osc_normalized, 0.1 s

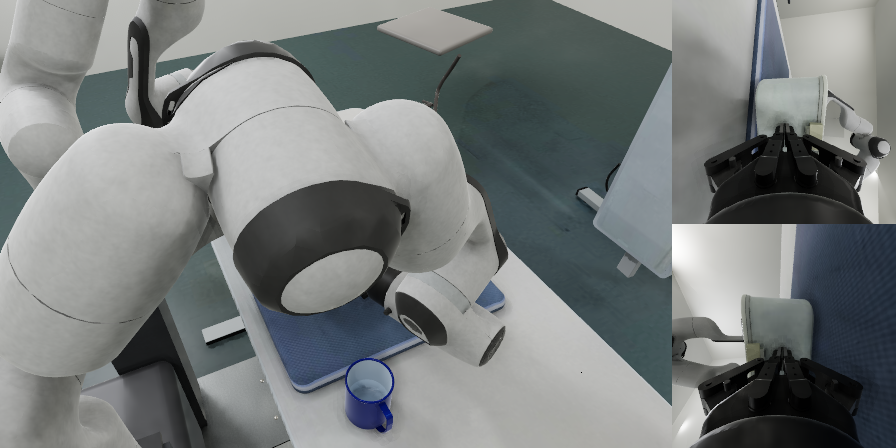R 426 8 84, -34 92 -18, 6 -17 -98, 1. L 331 275 82, 36 -91 -18, 7 -17 98, 1. Camera 190 -562 740, 27 68 -68, 93 -38 0

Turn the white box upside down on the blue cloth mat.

[0.006, -0.012, 0.068, -0.004, 0.154, -0.013, 0.98, 0.006, -0.010, 0.067, -0.102, 0.119, 0.009, 1.00]
